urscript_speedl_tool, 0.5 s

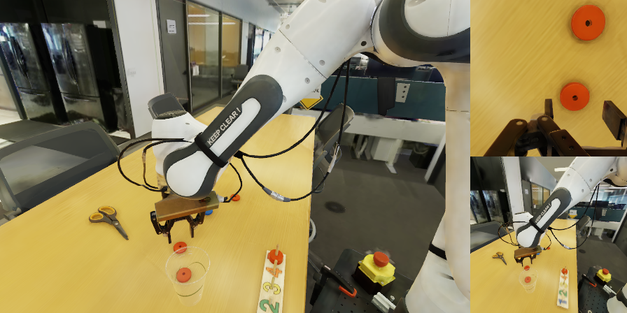R -132 481 475, -1 100 0, -92 -1 -39, 53. Camera 532, 2 44 90, 100 -4 0

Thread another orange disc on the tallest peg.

speedl(in_tool([0.001, 0.000, 0.000, 0.00, 0.00, 0.00]), a=5)
rq_move(93)
